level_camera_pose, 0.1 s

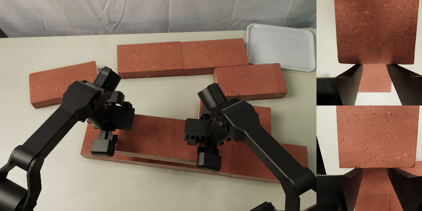R 126 850 263, -25 97 3, 13 0 99, 45. L -122 848 296, 25 97 -3, -12 0 -99, 44. Camera 975, 0 91 41, 100 0 0
R532713316475597503513500599045 L470712324525597497488500401044

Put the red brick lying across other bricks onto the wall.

R530713316473596503513500599045 L470712324526596496487500401045
